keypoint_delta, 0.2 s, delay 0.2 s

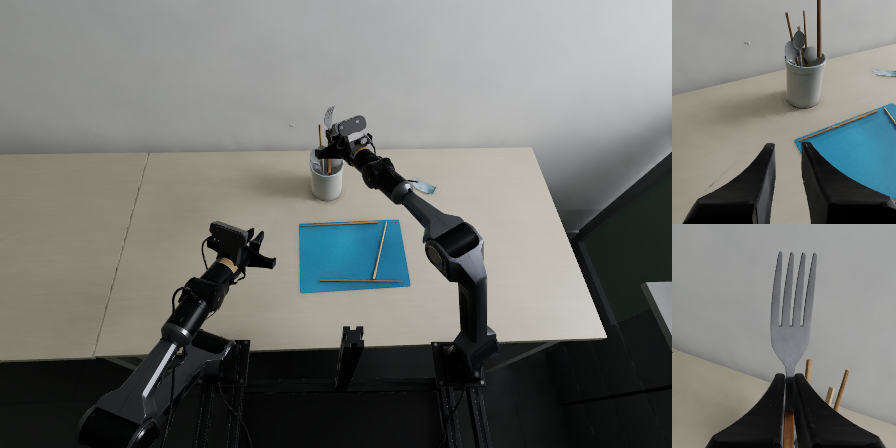R 4 758 728, -51 27 82, 86 13 49, 5. L -175 801 436, 31 42 86, 94 0 -34, 18. Camera 1046, 2 86 51, 100 -2 0

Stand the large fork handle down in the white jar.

R491559516501485506492485500 L500500500504501499496501502
